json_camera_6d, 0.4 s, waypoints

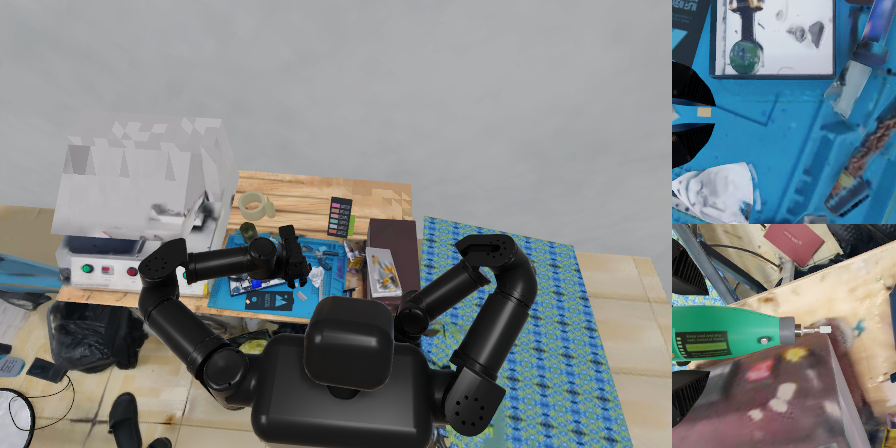R 199 319 1164, 17 7 98, 35 -93 1, 61. L -131 201 1246, -3 53 85, 97 -20 16, 15. Camera 1190, 3 -52 -85
{"right": {"position": [0.199, 0.319, 1.164], "rotation": [-0.920, -0.347, 0.181, 0.355, -0.935, 0.011], "gripper": 0.061}, "left": {"position": [-0.131, 0.201, 1.246], "rotation": [-0.253, -0.825, 0.505, 0.967, -0.200, 0.157], "gripper": 0.015}}

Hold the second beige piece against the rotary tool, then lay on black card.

{"right": {"position": [0.201, 0.321, 1.175], "rotation": [-0.918, -0.351, 0.183, 0.359, -0.933, 0.012], "gripper": 0.060}, "left": {"position": [-0.132, 0.204, 1.250], "rotation": [-0.254, -0.824, 0.507, 0.967, -0.200, 0.160], "gripper": 0.014}}
